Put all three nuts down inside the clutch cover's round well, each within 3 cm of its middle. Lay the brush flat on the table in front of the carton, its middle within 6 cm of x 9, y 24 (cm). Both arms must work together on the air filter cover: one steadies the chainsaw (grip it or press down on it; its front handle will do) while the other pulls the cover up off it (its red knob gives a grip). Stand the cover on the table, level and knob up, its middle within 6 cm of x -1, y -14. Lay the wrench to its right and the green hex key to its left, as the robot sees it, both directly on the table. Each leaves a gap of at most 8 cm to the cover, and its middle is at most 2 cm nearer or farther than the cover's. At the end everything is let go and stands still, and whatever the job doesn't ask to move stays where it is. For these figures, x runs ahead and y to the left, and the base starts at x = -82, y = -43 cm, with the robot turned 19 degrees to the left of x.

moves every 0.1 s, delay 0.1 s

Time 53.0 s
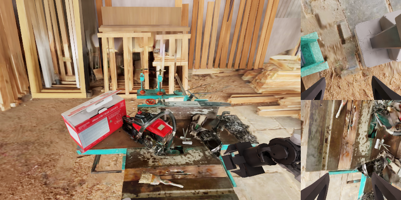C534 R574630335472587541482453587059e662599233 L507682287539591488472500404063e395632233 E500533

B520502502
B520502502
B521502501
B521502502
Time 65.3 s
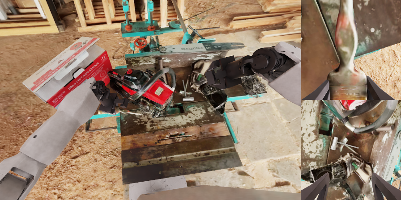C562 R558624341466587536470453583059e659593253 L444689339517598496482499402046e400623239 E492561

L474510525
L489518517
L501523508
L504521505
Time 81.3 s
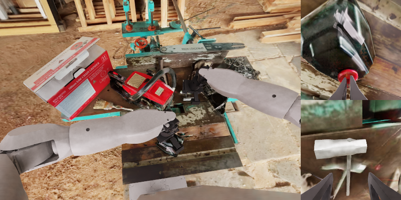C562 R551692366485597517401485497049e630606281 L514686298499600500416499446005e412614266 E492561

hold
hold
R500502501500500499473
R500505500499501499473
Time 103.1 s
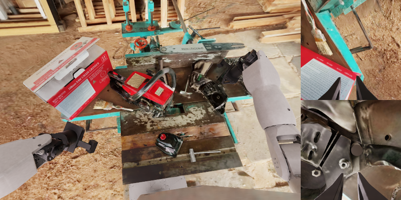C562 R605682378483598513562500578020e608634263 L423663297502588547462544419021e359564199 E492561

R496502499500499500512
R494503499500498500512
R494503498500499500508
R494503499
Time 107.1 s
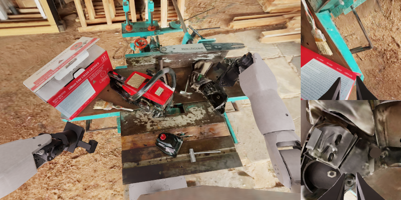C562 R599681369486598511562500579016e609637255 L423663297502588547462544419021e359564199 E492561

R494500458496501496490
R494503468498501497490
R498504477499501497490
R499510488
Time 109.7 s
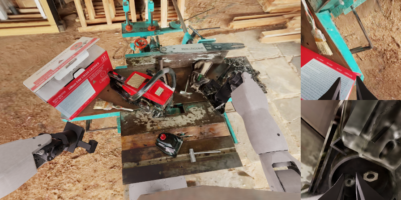C562 R595696355491599507563500577016e604643243 L423663297502588547462544419021e359564199 E492561

hold
hold
hold
hold
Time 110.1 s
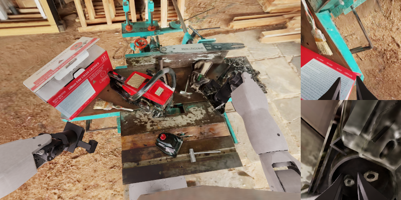C562 R595696354491599506563500577020e605643243 L423663297502588547462544419021e359564199 E492561

hold
R501488499
R502476498
R505467499
R509463500
R514470505505504501500
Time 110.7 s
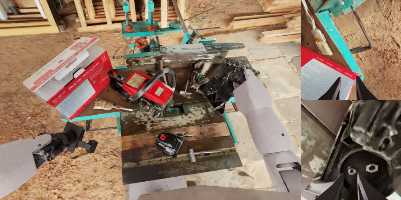C562 R594686353490599505563502578020e607642242 L423663297502588547462544419021e359564199 E492561

R517478510508507504500e493504494
R521490515512512509500e474511490
R519500517515514513500
R517504517517515515500
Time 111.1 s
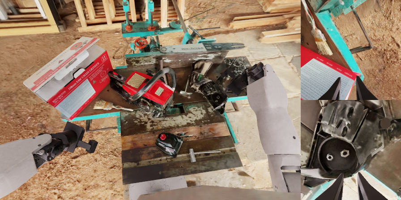C562 R605678361483595527575495566020e602644241 L423663297502588547462544419021e359564199 E492561

R519504518517516515500
R520502520517516516500e451508507
R521499522517516516500e454504514
R518497527519516516500
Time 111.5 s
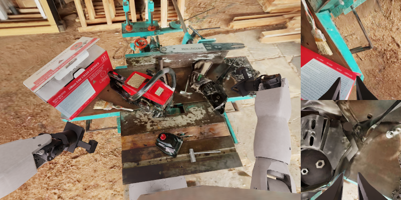C562 R617679368474580554589498546020e587647241 L423663297502588547462544419021e359564199 E492561

R516496528519516515500
R512502524516514514500
R508505522514512512500
R504514527508507507500
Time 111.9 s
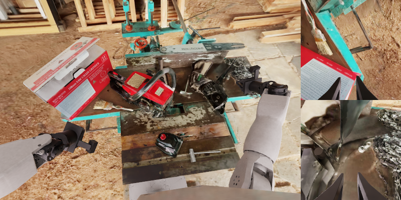C562 R625679378475559577596506527020e576647249 L423663297502588547462544419021e359564199 E492561

R501522532502502503500
R499523532e516489525
R502518530e517489522
R504513519
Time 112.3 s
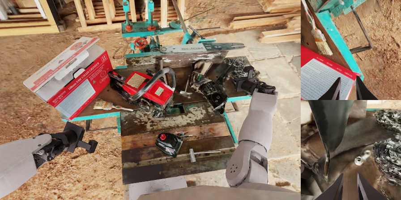C562 R622689390474557578596508526020e575644257 L423663297502588547462544419021e359564199 E492561

R504510511
R502504505
R502500502
R503499500
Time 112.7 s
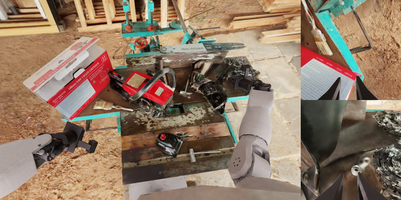C562 R623692393474557578596508525020e577642261 L423663297502588547462544419021e359564199 E492561

R503498500
R503499500
R503499500
R502499500
hold
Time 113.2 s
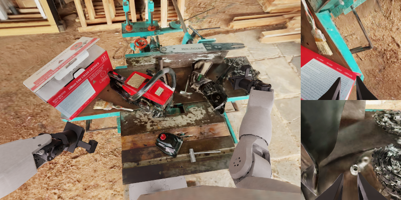C562 R623692393475557578596508525020e578642261 L423663297502588547462544419021e359564199 E492561

hold
R500500503500500500509
R500501506500500500509
R500500507500500500505
R500498508
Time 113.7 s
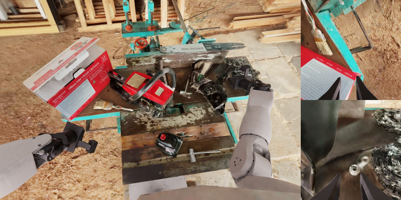C562 R624693394475557578596508525028e578641262 L423663297502588547462544419021e359564199 E492561

R500497509
R500499508
R500499508
R500499508500499500500
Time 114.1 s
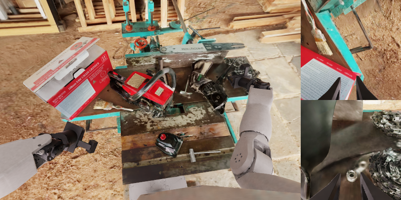C562 R624694396475557578597508525028e579640265 L423663297502588547462544419021e359564199 E492561

R500499508
R500500507
R500501507
R499502505
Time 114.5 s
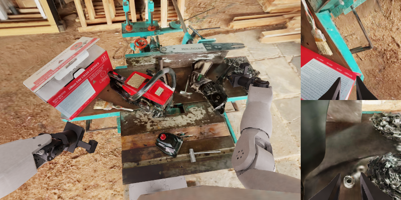C562 R624695399475557578596508525028e580639267 L423663297502588547462544419021e359564199 E492561

R499503503
R499504502
R498505501
R498504500
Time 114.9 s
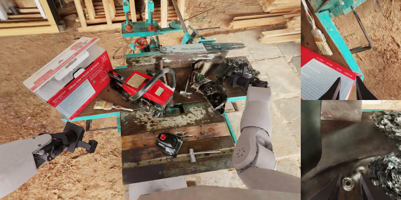C562 R624697399475557578596508525028e581638268 L423663297502588547462544419021e359564199 E492561

R499503501
R499502501
R500502501
R499504501
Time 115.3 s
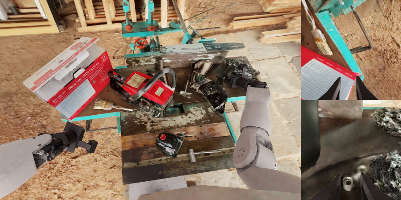C562 R624698399474557578596508526028e581638269 L423663297502588547462544419021e359564199 E492561

R500500500
R500500500
hold
hold
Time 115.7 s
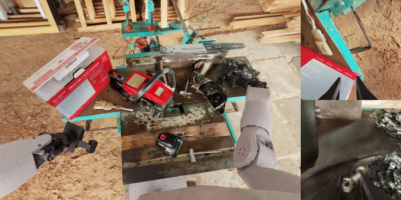C562 R624698400474557578596508526028e581638269 L423663297502588547462544419021e359564199 E492561

R499500500500500500473
R499500500500500500473
R500501500500500500486
R499500500500500500487
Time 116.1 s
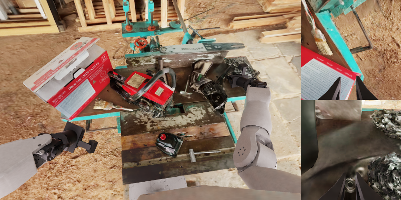C562 R624698400474556579596508526015e581638269 L423663297502588547462544419021e359564199 E492561

R499500499500500500487
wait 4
R501490495
R502482489
R503474480498496498490
R502472472495493496490
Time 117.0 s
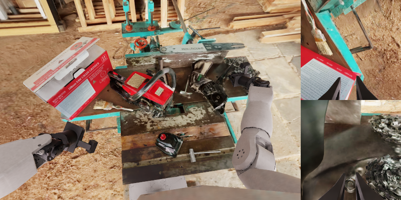C562 R625691397473557577596508528015e581640265 L423663297502588547462544419021e359564199 E492561

R504468464493491494490
R507464460492490493490
R502470460491490493490
R494479462491490492490
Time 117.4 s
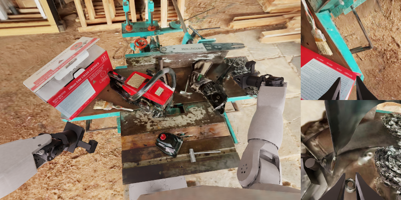C562 R624678382467568565591505540015e585644253 L423663297502588547462544419021e359564199 E492561

R480491465492490493490e518506466
R472499467492490494490e514506468
R470505467491490495490
R473504469492491494490
